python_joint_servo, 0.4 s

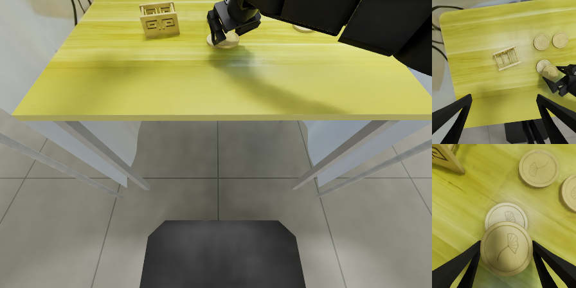R joints -82 15 86 -72 -82 -24 59, 723 -4 33, 42 26 -87, 53 -85 0, 76. L joints 109 -27 -90 56 93 22 -89, 741 221 272, 31 -5 -95, -13 -99 1, 99. Torso joints 180. Base. Camera 217 25 310, 49 0 -87, 0 -100 0
right.servo_j([-1.424, 0.269, 1.501, -1.254, -1.432, -0.419, 1.035])
right.gripper.move(0.076)
left.servo_j([1.902, -0.466, -1.571, 0.976, 1.624, 0.387, -1.557])
left.gripper.move(0.099)
torso.move(0.180)
base.move(0.000, 0.000, 0.000)

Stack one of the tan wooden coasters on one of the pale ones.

right.servo_j([-1.432, 0.188, 1.500, -1.128, -1.432, -0.338, 1.023])
right.gripper.move(0.063)
base.move(0.000, 0.000, -0.002)
